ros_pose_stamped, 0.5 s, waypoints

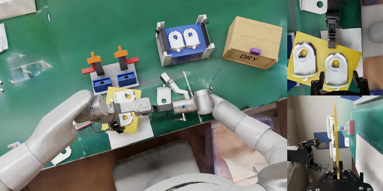R 335 4 74, 17 99 1, -1 1 -100, 4. L 329 75 118, -3 -23 -97, -100 10 1, 64. Camera 173 37 1036, 22 -8 -97, -33 -94 0
right_pose: {position: {x: 0.3349, y: 0.0037, z: 0.0745}, orientation: {x: -0.702, y: 0.064, z: -0.058, w: 0.707}}
right_gripper: {position: 0.0041}
left_pose: {position: {x: 0.3289, y: 0.0749, z: 0.1175}, orientation: {x: 0.668, y: -0.735, z: 0.077, w: 0.090}}
left_gripper: {position: 0.0636}

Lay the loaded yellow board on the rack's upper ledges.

right_pose: {position: {x: 0.3325, y: -0.0154, z: 0.0954}, orientation: {x: -0.702, y: 0.098, z: -0.092, w: 0.699}}
right_gripper: {position: 0.0000}
left_pose: {position: {x: 0.3439, y: 0.1304, z: 0.1457}, orientation: {x: 0.666, y: -0.736, z: 0.082, w: 0.091}}
left_gripper: {position: 0.0644}
